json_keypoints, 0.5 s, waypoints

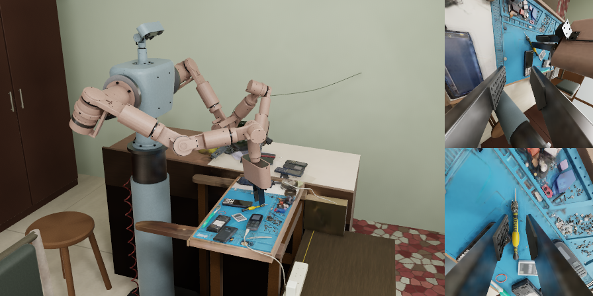R 534 -41 40, 9 12 -99, 77 -64 -1, 24. L 468 134 153, 4 -61 -79, 6 -79 62, 35. Camera 948 -1612 858, -32 88 -34, 94 35 0
{"right": {"points": [522.9, -55.2, 158.9, 517.0, -26.6, 40.5, 550.7, -54.7, 40.2]}, "left": {"points": [462.8, 208.2, 247.6, 469.4, 112.9, 170.0, 466.1, 155.9, 136.2]}}

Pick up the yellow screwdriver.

{"right": {"points": [522.2, -58.2, 134.6, 525.3, -37.5, 16.0, 540.6, -50.3, 15.8]}, "left": {"points": [462.8, 208.4, 247.5, 469.4, 113.4, 169.6, 466.1, 155.7, 136.4]}}
